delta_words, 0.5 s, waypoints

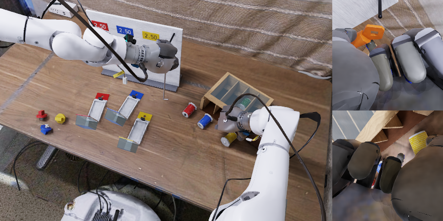R 242 845 456, 33 93 15, 69 -14 -71, 47, tips -17 -138 238, -15 -191 237, 4 -138 136, 28 -137 128, 37 -151 114. L 0 635 634, 15 42 90, 99 1 -17, 18, tips -51 154 219, -50 180 220, -24 140 125, -1 144 121, 16 150 113. Camera 901, 0 84 55, 100 0 0

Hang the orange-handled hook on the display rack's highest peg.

R right 0 open 3t500500500i500500500 L right 4 up 4 away 5 cw 1 tipright 1 close 18
